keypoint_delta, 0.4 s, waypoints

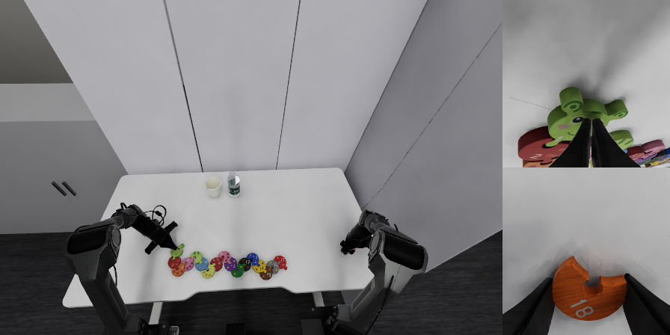R 411 864 374, 1 100 1, -78 2 -63, 49. L -302 854 369, 52 84 -16, 65 -27 71, 0. Camera 880, 1 72 69, 100 -1 0

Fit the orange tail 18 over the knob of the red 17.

R497483494496497503513501517 L500503498497502499496502500
